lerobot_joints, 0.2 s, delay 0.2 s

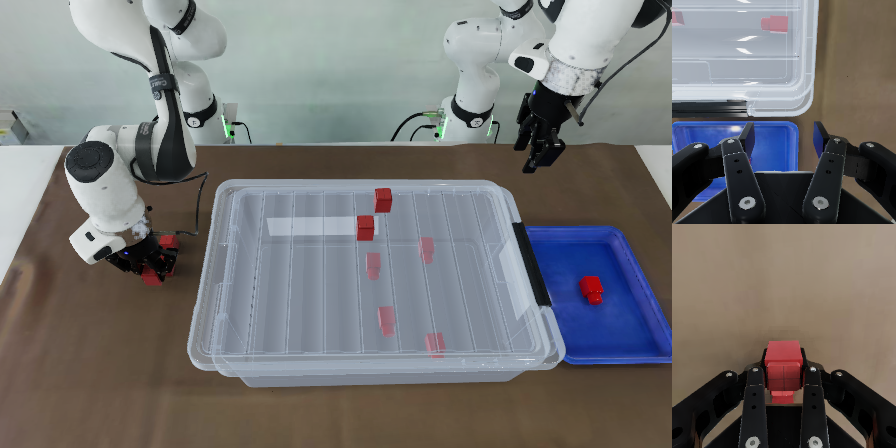R joints 3 14 -2 -119 -2 133 4, 583 -396 57, 0 -3 -100, -2 -100 3, 31. L joints -5 -15 -7 -115 -2 102 83, 482 335 304, 0 0 -100, -100 0 0, 56. Camera 1062 -44 886, -59 4 -80, 2 100 3
{"right_j1.pos": 2.7, "right_j2.pos": 13.6, "right_j3.pos": -2.1, "right_j4.pos": -118.6, "right_j5.pos": -2.2, "right_j6.pos": 133.0, "right_j7.pos": 4.4, "right_grip.pos": 36, "left_j1.pos": -4.6, "left_j2.pos": -14.6, "left_j3.pos": -6.7, "left_j4.pos": -115.2, "left_j5.pos": -2.4, "left_j6.pos": 101.6, "left_j7.pos": 82.5, "left_grip.pos": 64}

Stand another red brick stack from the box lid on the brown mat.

{"right_j1.pos": 1.9, "right_j2.pos": 17.3, "right_j3.pos": -1.5, "right_j4.pos": -117.7, "right_j5.pos": -0.2, "right_j6.pos": 135.6, "right_j7.pos": 2.1, "right_grip.pos": 0, "left_j1.pos": -4.6, "left_j2.pos": -14.6, "left_j3.pos": -6.7, "left_j4.pos": -115.2, "left_j5.pos": -2.4, "left_j6.pos": 101.6, "left_j7.pos": 82.5, "left_grip.pos": 64}
